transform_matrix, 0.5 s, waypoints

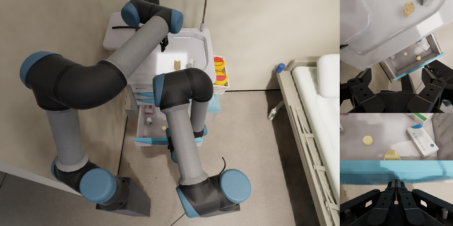R 343 -52 -280, 55 0 -84, 0 -100 0, 1. L 656 63 280, 0 0 -100, -50 -86 0, 85. Camera -123 -28 938, 51 2 -86, 0 -100 -2
right matrix: 0.837 -0.001 0.547 0.343 -0.003 -1.000 0.003 -0.052 0.547 -0.004 -0.837 -0.280; gripper: 0.001
left matrix: 0.864 -0.504 -0.002 0.656 -0.504 -0.864 -0.004 0.063 0.000 0.004 -1.000 0.280; gripper: 0.085

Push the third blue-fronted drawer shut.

right matrix: 0.831 -0.003 0.556 0.378 -0.005 -1.000 0.003 -0.052 0.556 -0.005 -0.831 -0.280; gripper: 0.000
left matrix: 0.867 -0.499 -0.003 0.656 -0.499 -0.867 0.001 0.062 -0.004 0.000 -1.000 0.279
